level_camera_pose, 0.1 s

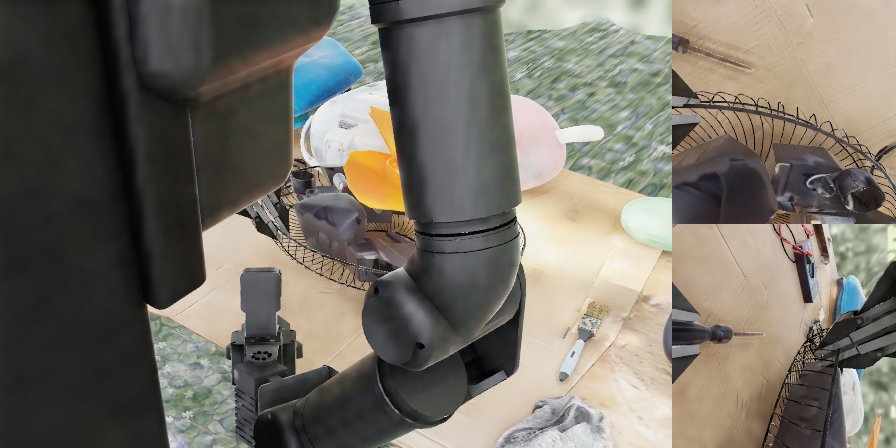R -92 726 847, -5 33 94, 100 2 5, 17. L -82 638 958, 38 91 18, 83 -42 37, 5. Camera 756, 0 55 83, 100 0 0
R477681462495533594600502505017 L480659489538591518583458537005

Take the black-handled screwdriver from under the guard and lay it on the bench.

R472681465482532593598502519000 L480659489538591518583458537000
